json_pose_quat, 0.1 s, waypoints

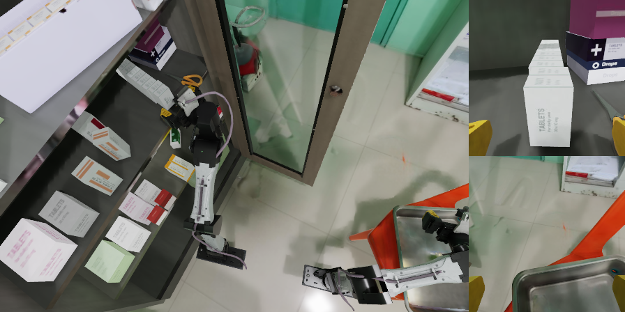R 267 -511 299, 83 -2 -55, -2 -100 0, 94. L 412 392 539, 44 90 0, 90 -44 -1, 87. Camera -14 -2 1273, 34 20 -92, 23 -97 -13
{"right": {"position": [0.267, -0.511, 0.299], "rotation": [0.005, 0.881, -0.010, 0.472], "gripper": 0.094}, "left": {"position": [0.412, 0.392, 0.539], "rotation": [0.377, -0.604, -0.369, -0.597], "gripper": 0.087}}

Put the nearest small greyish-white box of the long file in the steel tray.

{"right": {"position": [0.267, -0.511, 0.300]}, "left": {"position": [0.429, 0.427, 0.533], "rotation": [0.375, -0.610, -0.364, -0.596], "gripper": 0.086}}
